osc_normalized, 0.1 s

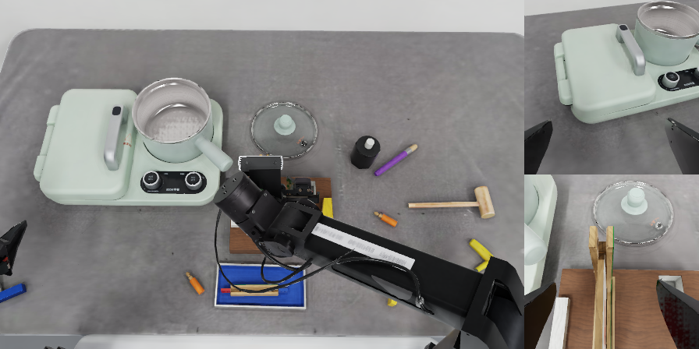R 334 -12 146, 74 2 -67, 2 -100 0, 77. L 223 408 230, 82 -24 -52, -27 -96 3, 85. Camera 8 12 849, 44 -2 -90, 1 -100 3

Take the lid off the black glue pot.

[0.018, -0.065, 0.067, 0.001, -0.006, -0.003, -0.96, -0.016, -0.082, -0.036, 0.000, 0.035, -0.081, -0.97]
